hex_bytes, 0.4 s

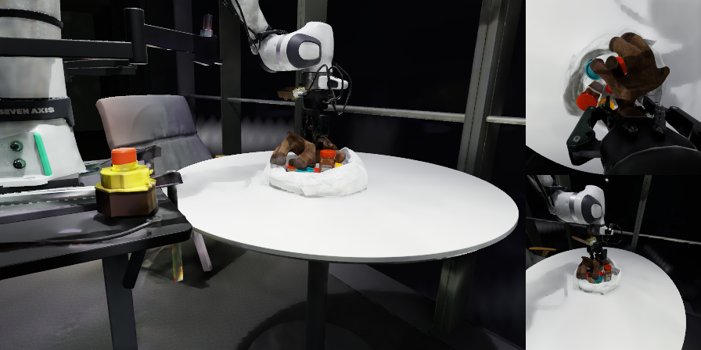R 155 188 1044, -1 100 0, -28 0 96, 72. Camera 296, 0 26 97, 100 0 0

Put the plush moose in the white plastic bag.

7FA7FD4B87FE7F87E900B
